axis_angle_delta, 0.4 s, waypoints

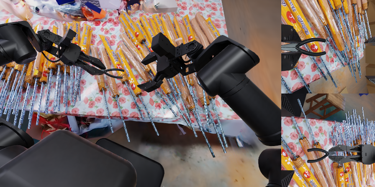R 419 58 227, -20 68 -71, 96 28 -1, 108. L 412 250 159, 20 -73 -66, -97 -26 -1, 20. Camera 147 -73 753, 36 16 -92, 41 -91 0

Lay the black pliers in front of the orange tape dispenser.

right position: 1.1 -2.6 2.2; rotation: 0.03 -0.57 -0.82 0.6; gripper: 10.7
left position: 7.8 4.6 -1.5; rotation: 0.02 0.01 1.00 22.2; gripper: 0.0
